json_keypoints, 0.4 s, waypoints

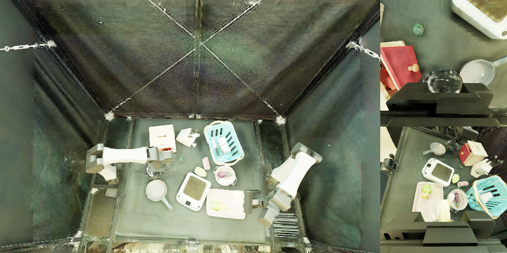R -110 -270 158, 28 61 -74, 95 -8 30, 30. L 47 234 89, 0 0 -100, -100 -2 0, 21. Camera -238 15 1235, 43 0 -90, 0 -100 0
{"right": {"points": [-144.0, -344.0, 246.7, -133.6, -268.1, 151.1, -86.4, -272.3, 165.8]}, "left": {"points": [47.1, 234.1, 208.9, 26.3, 234.0, 89.0, 67.1, 234.9, 88.9]}}

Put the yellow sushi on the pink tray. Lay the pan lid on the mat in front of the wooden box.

{"right": {"points": [-136.2, -353.9, 195.6, -105.2, -277.2, 108.1, -86.4, -281.0, 113.7]}, "left": {"points": [66.4, 246.6, 194.4, 56.8, 250.1, 74.4, 76.7, 249.6, 74.5]}}
